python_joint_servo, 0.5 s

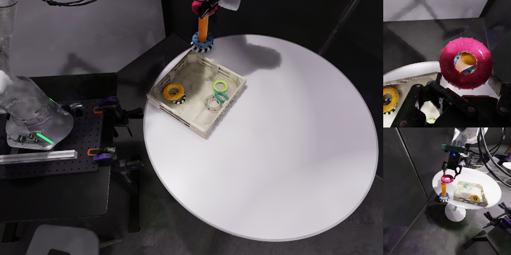R joints 15 37 8 -84 26 112 64, 599 355 220, -27 41 -87, 81 59 3, 87. Camera 469 -437 826, 4 45 -89, 100 -8 0
arm.servo_j([0.259, 0.644, 0.147, -1.460, 0.455, 1.956, 1.109])
arm.gripper.move(0.087)

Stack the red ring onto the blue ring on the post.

arm.servo_j([0.285, 0.723, 0.157, -1.349, 0.452, 1.914, 1.151])
arm.gripper.move(0.074)
